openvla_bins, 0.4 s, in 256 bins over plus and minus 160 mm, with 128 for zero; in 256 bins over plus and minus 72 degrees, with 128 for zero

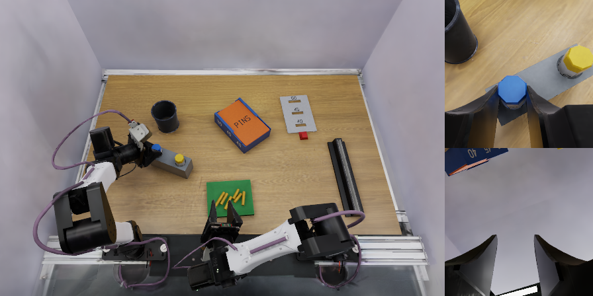R -4 169 845, -18 -64 75, -94 -12 -33, 45. L -227 4 1007, 71 -34 62, 64 67 -38, 30. Camera 979, -1 -49 -87

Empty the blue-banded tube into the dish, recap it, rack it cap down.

154 75 170 109 116 178 136 124 130 114 127 129 129 129
